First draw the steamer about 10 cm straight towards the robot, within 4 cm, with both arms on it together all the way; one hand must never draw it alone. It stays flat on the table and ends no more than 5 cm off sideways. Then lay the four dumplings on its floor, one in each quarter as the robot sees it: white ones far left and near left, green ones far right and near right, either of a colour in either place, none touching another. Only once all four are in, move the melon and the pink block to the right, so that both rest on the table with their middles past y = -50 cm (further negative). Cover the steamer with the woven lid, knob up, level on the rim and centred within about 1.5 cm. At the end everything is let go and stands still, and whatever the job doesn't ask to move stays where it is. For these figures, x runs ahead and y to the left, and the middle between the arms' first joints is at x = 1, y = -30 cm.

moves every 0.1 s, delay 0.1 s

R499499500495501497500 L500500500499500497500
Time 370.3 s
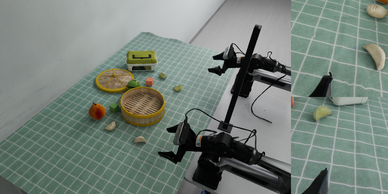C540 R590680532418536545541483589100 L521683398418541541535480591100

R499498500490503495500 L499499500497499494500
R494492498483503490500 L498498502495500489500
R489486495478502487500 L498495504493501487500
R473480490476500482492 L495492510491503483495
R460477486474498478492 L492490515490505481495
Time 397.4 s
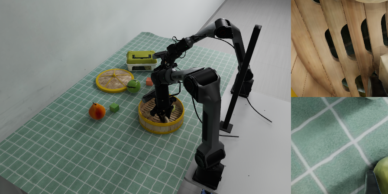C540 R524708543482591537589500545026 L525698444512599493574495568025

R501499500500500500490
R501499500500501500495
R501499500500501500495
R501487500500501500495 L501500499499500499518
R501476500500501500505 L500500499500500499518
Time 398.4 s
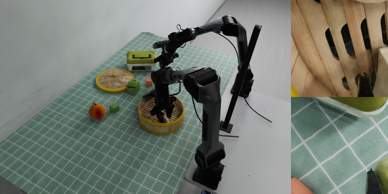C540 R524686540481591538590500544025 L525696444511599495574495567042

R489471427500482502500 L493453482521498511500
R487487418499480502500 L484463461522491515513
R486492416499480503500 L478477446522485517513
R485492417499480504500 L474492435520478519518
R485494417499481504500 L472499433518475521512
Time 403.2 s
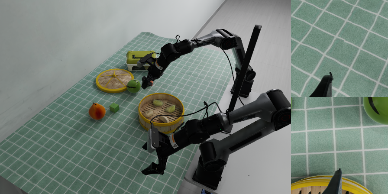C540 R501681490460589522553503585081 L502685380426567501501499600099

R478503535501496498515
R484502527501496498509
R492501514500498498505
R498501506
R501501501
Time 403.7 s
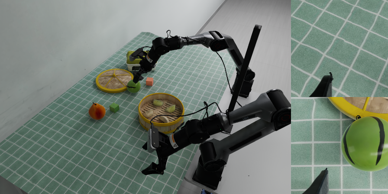C540 R492682503460589521549501587100 L502685380426567501501499600099

R502501500
R502501500
R502501500
R502501500
hold
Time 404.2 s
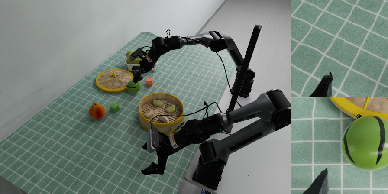C540 R492682503461590520549501587100 L502685380426567501501499600099

hold
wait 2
R496509502
R492517504
R486528507500500499500
R481534508
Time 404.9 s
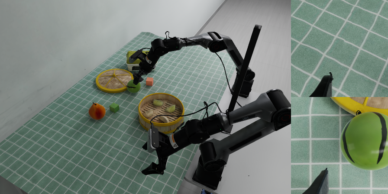C540 R492686503463591521549500587100 L502685380426567501501499600099

R480533508
R481530508500500501500
R483523506
R485518505
R488513503
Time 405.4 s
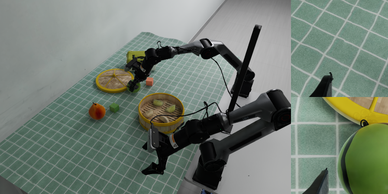C540 R486701507466591521549498587100 L502685380426567501501499600099

R489509502500499502500
R492504501500499502495
R494500501500499502495
R496498501499500502490
R496498501499500502490
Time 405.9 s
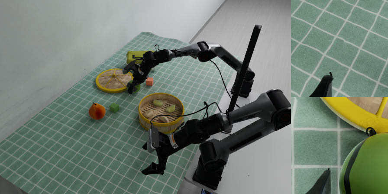C540 R484704507465591521549498587094 L502685380426567501501499600099

R497498500500500502490
R497498500500500502490
R497498500500500501490
R498499500500500501490
R499499500500500501490
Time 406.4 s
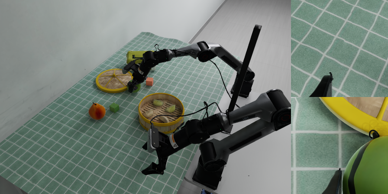C540 R484703507464591521549499587077 L502685380426567501501499600099

R500500500500500500490
R500500500500500500490
R501500500500500500495
R501500501500500500495
R501500501500500500495
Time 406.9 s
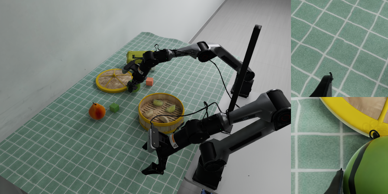C540 R483704507464591520549500587075 L502685380426567501501499600099

R500499500500500500505
R500499501
R500499501
R505489498
R510478495
R520467504
R529460514500499501500
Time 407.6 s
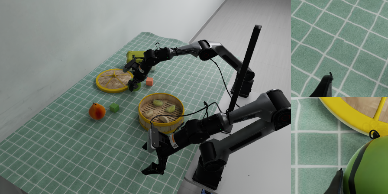C540 R486698508463591520549500587075 L502685380426567501501499600099

R544472529500496500500
R553485541500493500500
R558496549500492500500
R560500550500492500500
R558500547500493501500
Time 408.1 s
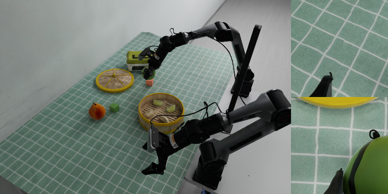C540 R506691522464592518543499590075 L502685380426567501501499600099

R556500545501494501500
R550501541501495501500
R545503538501496501500
R536511530
R529519524500499502500
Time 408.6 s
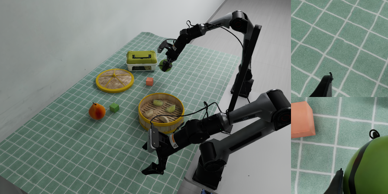C540 R531692543463592517538498593075 L502685380426567501501499600099

R517524515
R507526507
R500521503
R498519500500499501500
R499514500
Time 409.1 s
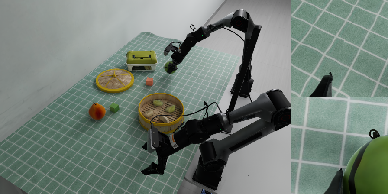C540 R536700546461591516537499593075 L502685380426567501501499600099

R499509499
R499506499
R499505499
R500505499
R500505499
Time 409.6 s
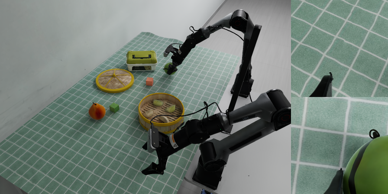C540 R536701546461590517537499593075 L502685380426567501501499600099

R500504499
R500503499
hold
hold
hold
